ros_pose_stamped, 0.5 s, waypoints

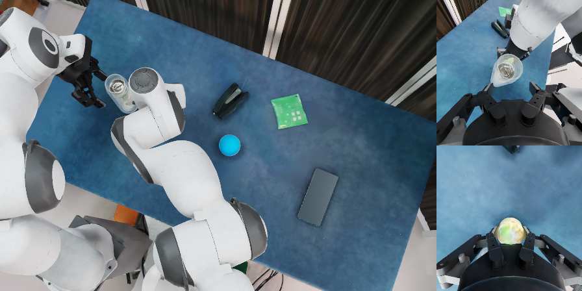R 434 289 27, -1 0 -100, -77 -64 1, 56. L 390 425 170, 4 -57 -82, -78 -53 33, 85. Camera 218 -64 1473, 16 11 -98, 53 -85 -1
right_pose: {position: {x: 0.4340, y: 0.2893, z: 0.0265}, orientation: {x: 0.906, y: -0.423, z: -0.006, w: 0.003}}
right_gripper: {position: 0.0557}
left_pose: {position: {x: 0.3904, y: 0.4248, z: 0.1697}, orientation: {x: 0.863, y: -0.407, z: 0.147, w: 0.260}}
left_gripper: {position: 0.0845}

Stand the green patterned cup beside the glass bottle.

right_pose: {position: {x: 0.4387, y: 0.3001, z: 0.0224}, orientation: {x: 0.904, y: -0.428, z: -0.002, w: 0.001}}
right_gripper: {position: 0.0158}
left_pose: {position: {x: 0.3902, y: 0.4246, z: 0.1697}, orientation: {x: 0.863, y: -0.406, z: 0.147, w: 0.260}}
